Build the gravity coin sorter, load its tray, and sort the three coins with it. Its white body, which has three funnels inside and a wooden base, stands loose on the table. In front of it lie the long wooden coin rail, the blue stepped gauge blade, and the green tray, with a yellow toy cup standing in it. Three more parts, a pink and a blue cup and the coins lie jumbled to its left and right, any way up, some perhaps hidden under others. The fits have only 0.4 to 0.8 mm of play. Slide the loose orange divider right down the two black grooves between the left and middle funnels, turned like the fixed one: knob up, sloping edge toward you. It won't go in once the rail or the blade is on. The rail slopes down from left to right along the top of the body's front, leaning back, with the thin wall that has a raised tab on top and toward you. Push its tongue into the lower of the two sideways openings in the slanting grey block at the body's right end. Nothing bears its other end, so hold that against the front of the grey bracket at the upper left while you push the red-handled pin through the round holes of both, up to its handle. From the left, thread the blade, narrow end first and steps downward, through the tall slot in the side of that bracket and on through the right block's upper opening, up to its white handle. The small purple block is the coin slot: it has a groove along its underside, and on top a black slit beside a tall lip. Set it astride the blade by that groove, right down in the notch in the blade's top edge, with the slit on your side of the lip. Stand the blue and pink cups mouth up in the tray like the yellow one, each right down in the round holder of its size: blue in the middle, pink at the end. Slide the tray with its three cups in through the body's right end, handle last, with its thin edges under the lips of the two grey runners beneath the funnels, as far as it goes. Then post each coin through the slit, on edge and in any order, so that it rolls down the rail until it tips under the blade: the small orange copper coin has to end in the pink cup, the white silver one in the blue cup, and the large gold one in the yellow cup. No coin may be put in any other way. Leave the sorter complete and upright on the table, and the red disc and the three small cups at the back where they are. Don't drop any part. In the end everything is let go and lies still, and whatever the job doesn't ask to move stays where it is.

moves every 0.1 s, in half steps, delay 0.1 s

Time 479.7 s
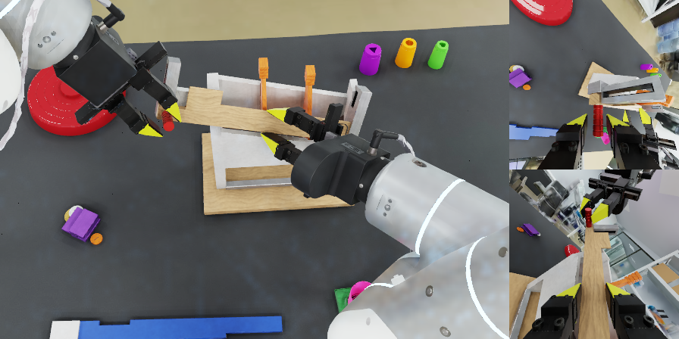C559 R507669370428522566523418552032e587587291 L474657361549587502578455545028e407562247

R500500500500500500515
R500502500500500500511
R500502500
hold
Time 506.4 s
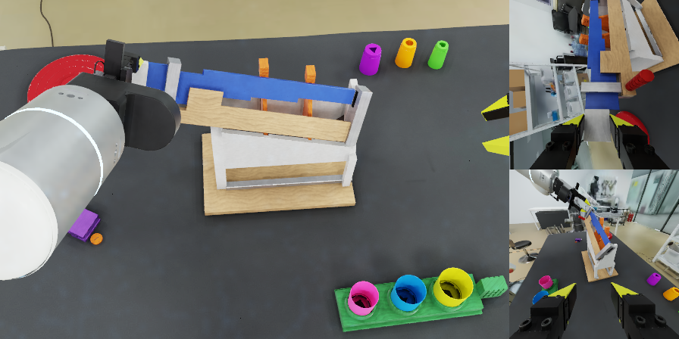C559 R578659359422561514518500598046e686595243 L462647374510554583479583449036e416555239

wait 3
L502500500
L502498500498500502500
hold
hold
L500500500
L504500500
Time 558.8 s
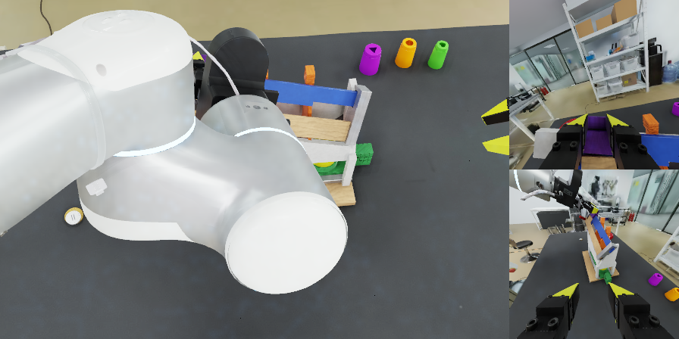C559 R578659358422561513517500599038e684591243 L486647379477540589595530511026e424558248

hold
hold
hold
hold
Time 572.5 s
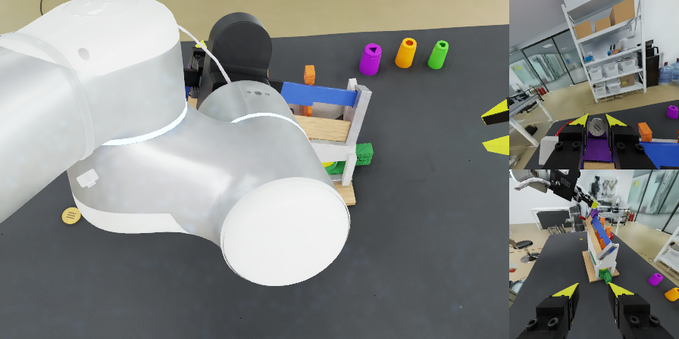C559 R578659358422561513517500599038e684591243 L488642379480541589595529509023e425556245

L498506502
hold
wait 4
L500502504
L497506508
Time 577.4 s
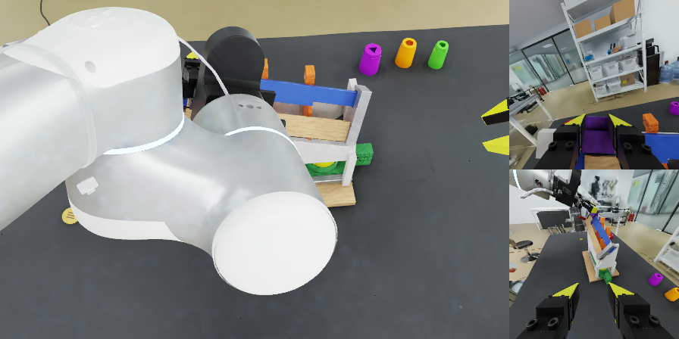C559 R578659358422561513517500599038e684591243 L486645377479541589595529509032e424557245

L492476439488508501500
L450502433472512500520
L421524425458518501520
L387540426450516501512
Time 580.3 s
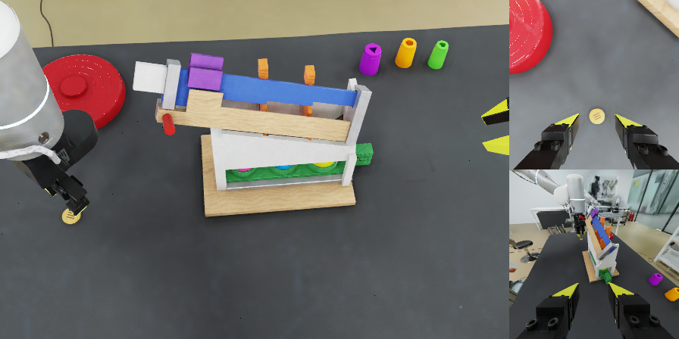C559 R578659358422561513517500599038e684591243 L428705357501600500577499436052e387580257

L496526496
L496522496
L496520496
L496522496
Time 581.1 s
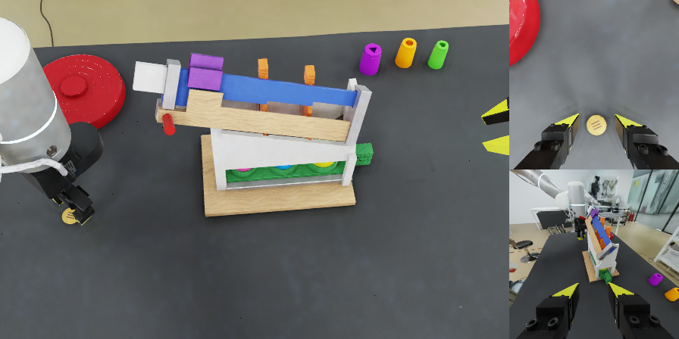C559 R578659358422561513517500599038e684591243 L428712357501600500576499436052e387583261

L496514496
L496514496
L496512496500500500465
L498508496500500500465
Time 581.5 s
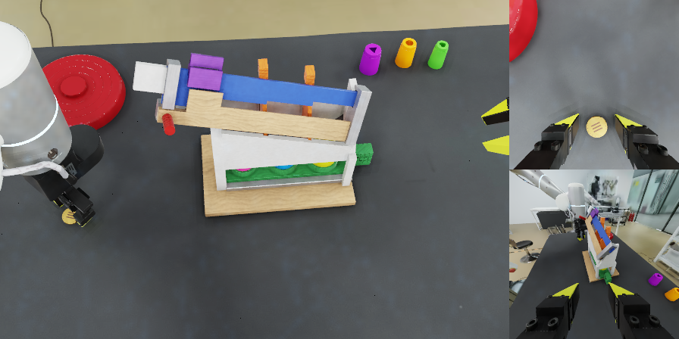C559 R578659358422561513517500599038e684591243 L428713357501600500577499436046e387584261

L496506496500500500478
L498504496500500502489
L498504494500500502489
L498504494498502500489
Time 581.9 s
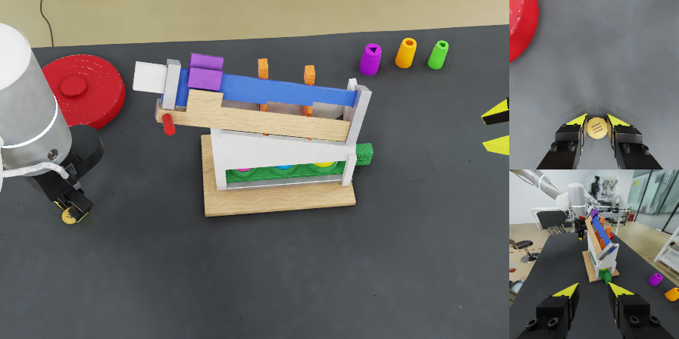C559 R578659358422561513517500599038e684591243 L428714358501600500577500436029e387584261

L498504494
L498504496
L498504496
L498504496
L498504496
L498504496
L498504496
L498504496
L498504496
L498504496
L498504496
L498504496
L498504496
L498482496
L498460496500498500490
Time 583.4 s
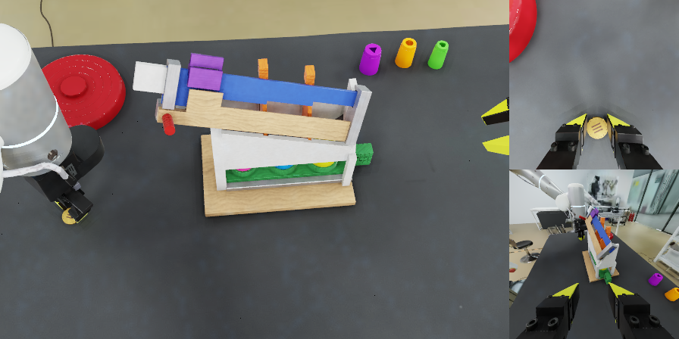C559 R578659358422561513517500599038e684591243 L428714357501600499576499435029e387583261

L512418507508496501490
L525384516516494499490
L539364521522494497490
L545360521526492498490
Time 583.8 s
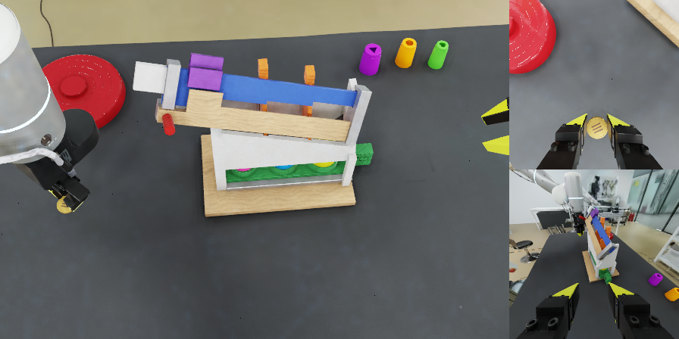C559 R578659358422561513517500599038e684591243 L430700357501600504579502439029e387577254

L551360521528492498490
L555360520528492498490
L561364522532490498490
L567368524538490498490
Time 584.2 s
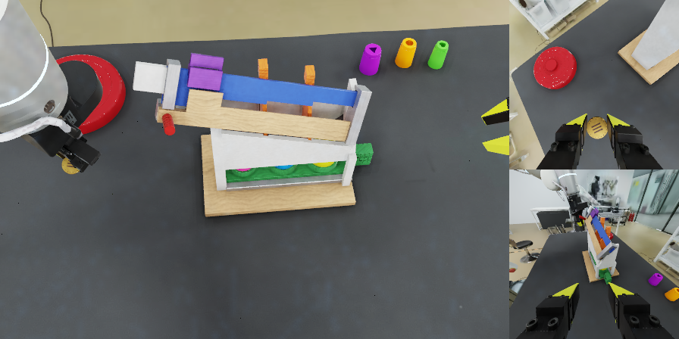C559 R578659358422561513517500599038e684591243 L439675361501597522584512447029e388569243

L577376523542488499490
L583380523544486499490
L589386524546486497490
L593388526550484497490
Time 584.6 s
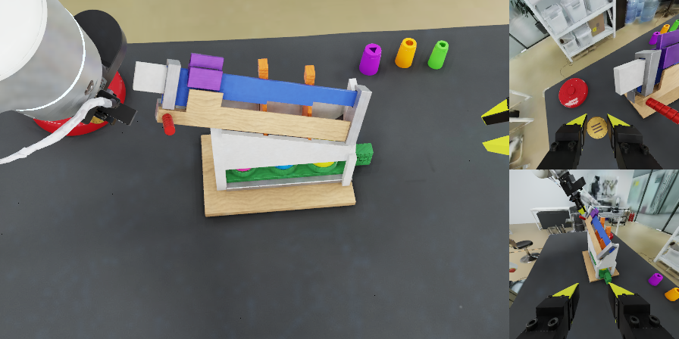C559 R578659358422561513517500599038e684591243 L453652367497586550590524464029e392563236

L594398526550482499490
L600402529550484501490
L602434531548486501490
L604468531546486501490
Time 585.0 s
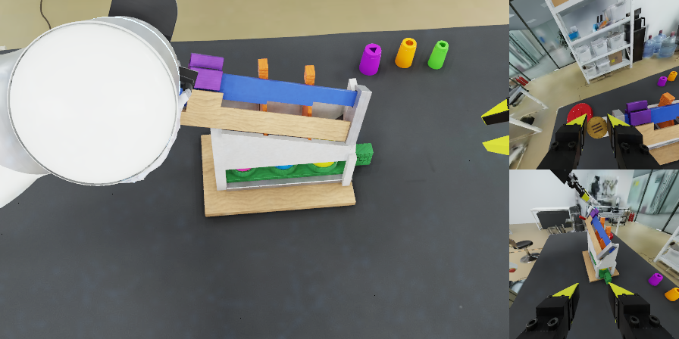C559 R578659358422561513517500599038e684591243 L469634372488564576595529490029e403558235

L600514527540488503490
L597538522534490504490
L567542516520494505490
L541536513510500507490
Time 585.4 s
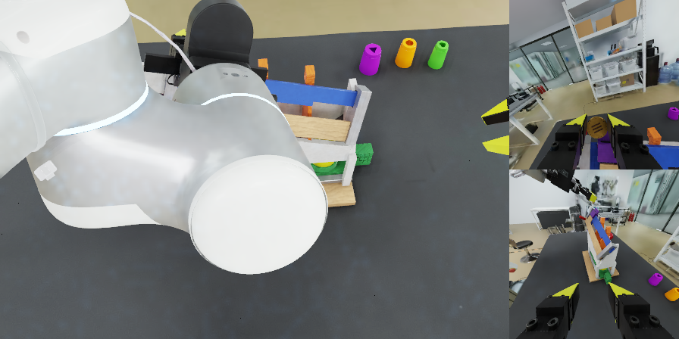C559 R578659358422561513517500599038e684591243 L485637377480542589596528508029e423554240

L509526515506500502490
L495524512
L495512508
L498502504
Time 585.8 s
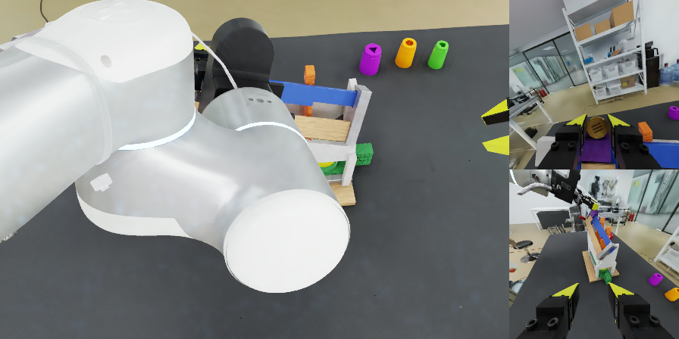C559 R578659358422561513517500599038e684591243 L488642379479538590595530509029e430555243

L502496504
L502494502
L502494502
L502494502
L502494502
L502496502
hold
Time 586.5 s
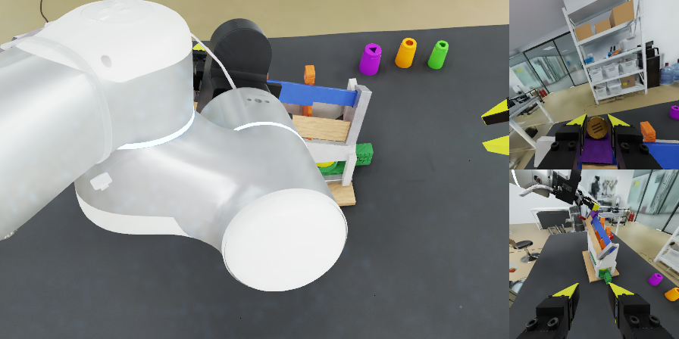C559 R578659358422561513517500599038e684591243 L488643380479538590595530509029e430556244

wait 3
L498502502
L494504504
L494504504
L494506502
L494508502
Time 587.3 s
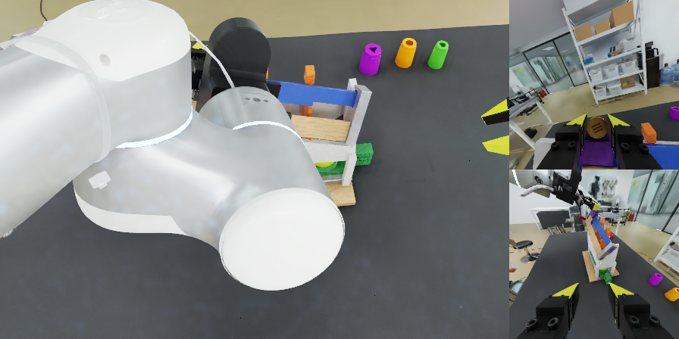C559 R578659358422561513517500599038e684591243 L487643380479538590595530509029e430556244

L494512498
L492516495
L494516494
L496512494
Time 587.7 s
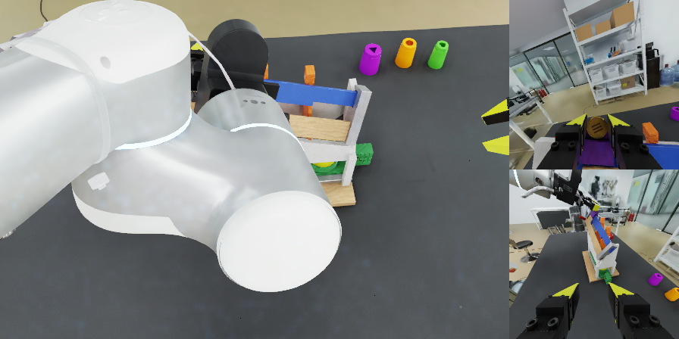C559 R578659358422561513517500599038e684591243 L487644380480538590595529509029e430556244

L496510496
L496508498
L496508498
L496508498
L496506498
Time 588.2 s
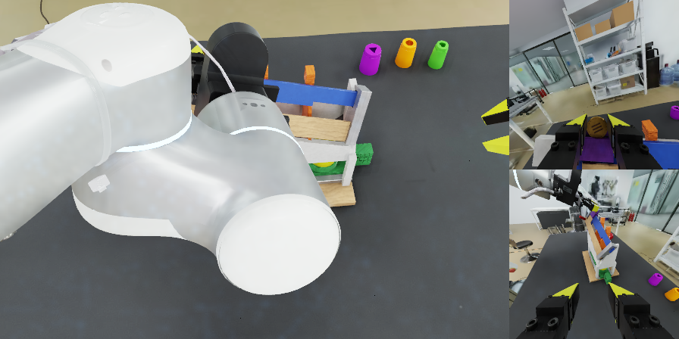C559 R578659358422561513517500599038e684591243 L487644380480538590595529509029e430556244

L496504500
L496504500
L496502500
L496502500
L496502500
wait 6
L496502502500498500514
L496502502500498500509
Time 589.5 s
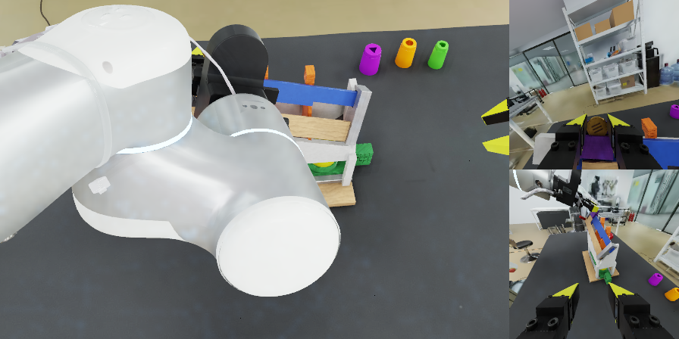C559 R578659358422561513517500599038e684591243 L487645379479538590595529509030e430556244

L500500500500500500505
L504498500
hold
hold
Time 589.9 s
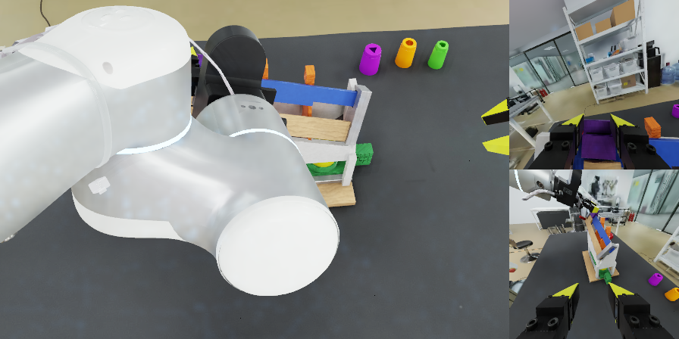C559 R578659358422561513517500599038e684591243 L486645379479538590595530510038e430556244

hold
hold
hold
hold
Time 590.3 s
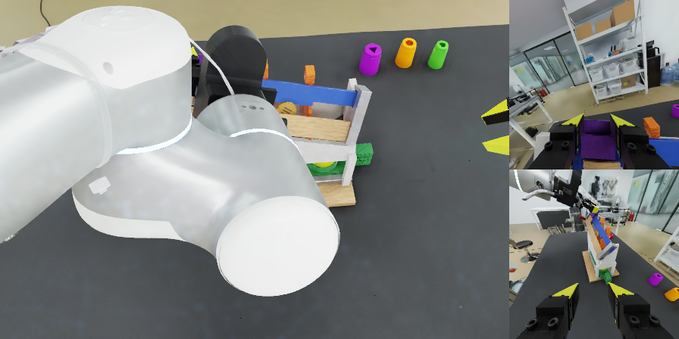C559 R578659358422561513517500599038e684591243 L486645379479538590595530510038e430556244

hold
hold
hold
hold
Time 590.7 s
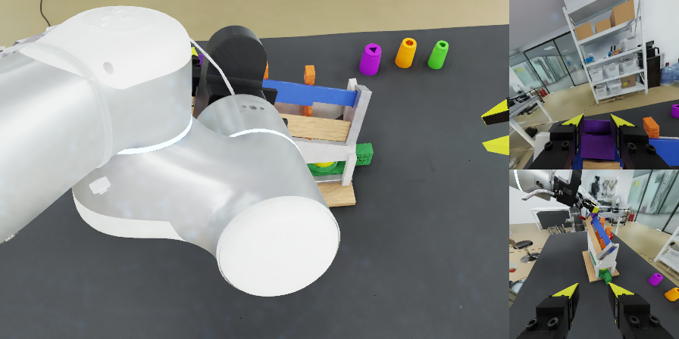C559 R578659358422561513517500599038e684591243 L486645379479538590595530510038e430556244

hold
hold
hold
L503486482
L508472464
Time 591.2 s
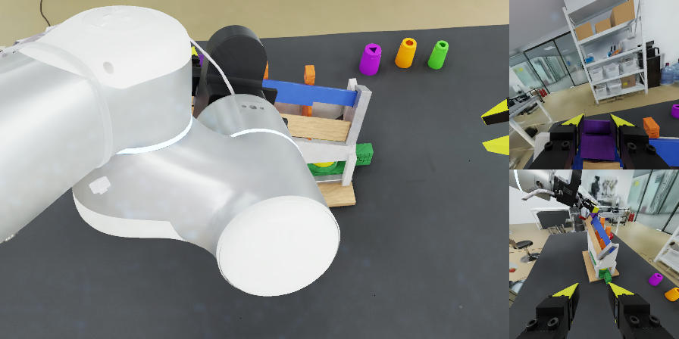C559 R578659358422561513517500599038e684591243 L486645379479538590595530510038e430555244

L497466452
L483468451
L435484458
L396494463
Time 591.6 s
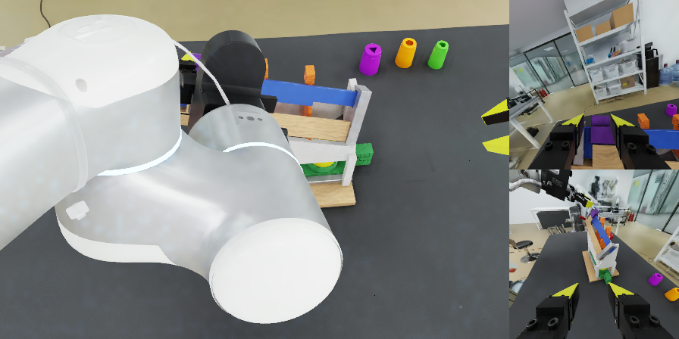C559 R578659358422561513517500599038e684591243 L485639371480538590595529509038e424553236

L362502465
L350504462
L348506462
L348508462
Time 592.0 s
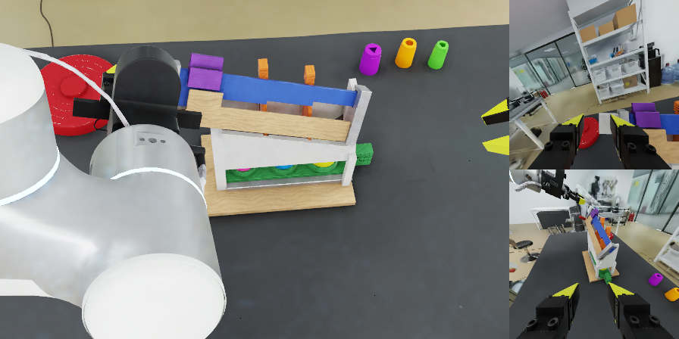C559 R578659358422561513517500599038e684591243 L462638365480537591595530508038e409553226

L368506465
L384506468
L415506476
L435506482
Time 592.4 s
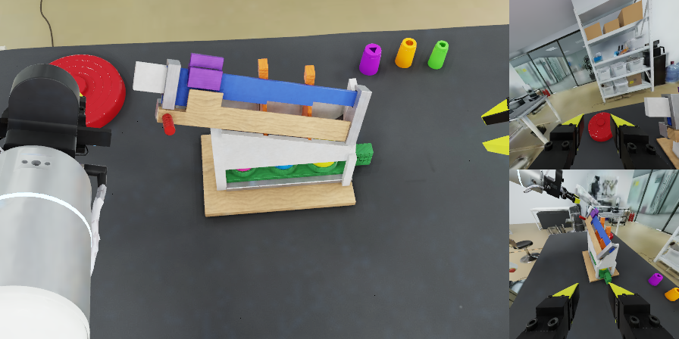C559 R578659358422561513517500599038e684591243 L439638360480538590595530509038e394556215

L465506488
L484504493
L496504496
L500504498
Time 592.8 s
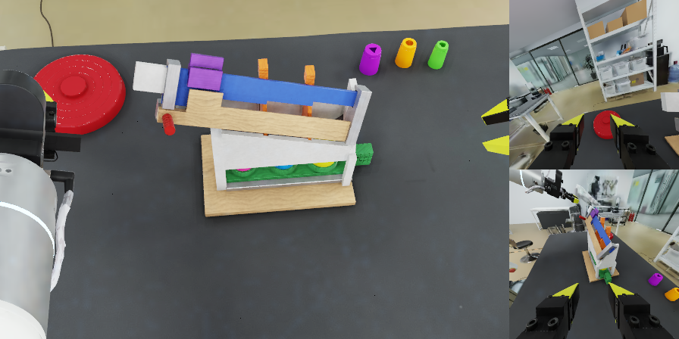C559 R578659358422561513517500599038e684591243 L433639358479538590595530510038e389557211

L500504498
L500504498
L500504498
hold
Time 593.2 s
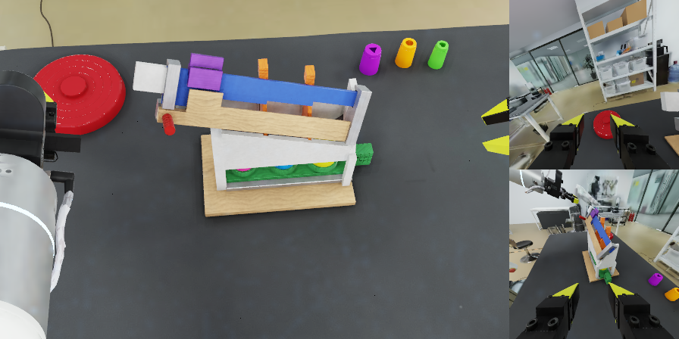C559 R578659358422561513517500599038e684591243 L433639358479538590595530510038e389557211

hold
hold
hold
hold
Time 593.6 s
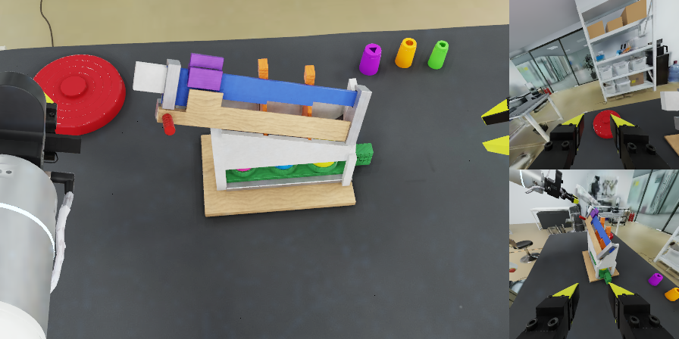C559 R578659358422561513517500599038e684591243 L433639358479538590595530510038e389557211

hold
hold
hold
hold
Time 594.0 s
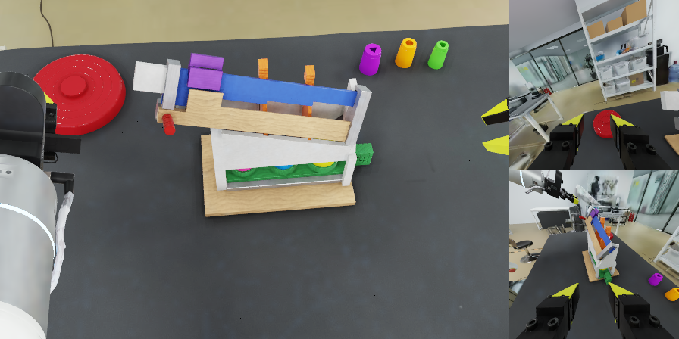C559 R578659358422561513517500599038e684591243 L433639358479538590595530510038e389557211

done
